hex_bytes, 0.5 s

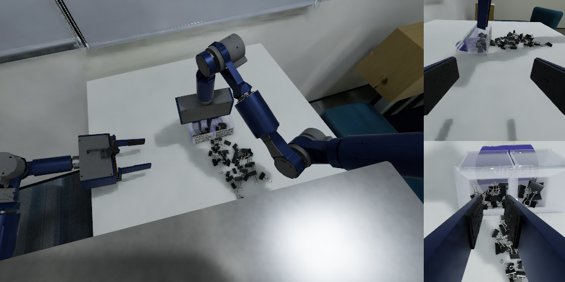R -29 570 414, -5 98 20, 97 0 25, 25. L -219 570 302, 87 35 34, 36 0 -93, 86. Base. Head -14 58. Camera 655, 0 85 52, 100 0 0

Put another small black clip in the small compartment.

6818017BB8208F778BB7B800800800800800800000800800800800800
